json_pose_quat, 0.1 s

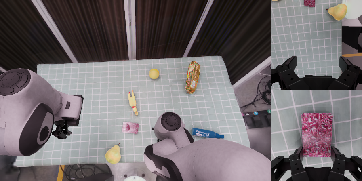R 317 -119 31, -2 0 -100, -100 5 2, 53. L 320 247 295, -3 1 -100, -100 0 3, 85. Camera 198 -12 915, 38 3 -92, 5 -100 -1
{"right": {"position": [0.317, -0.119, 0.031], "rotation": [0.007, 0.688, -0.726, -0.004], "gripper": 0.053}, "left": {"position": [0.320, 0.247, 0.295], "rotation": [0.007, 0.706, -0.708, -0.012], "gripper": 0.085}}

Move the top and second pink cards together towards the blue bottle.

{"right": {"position": [0.313, -0.141, 0.020], "rotation": [-0.001, 0.694, -0.720, 0.001]}}
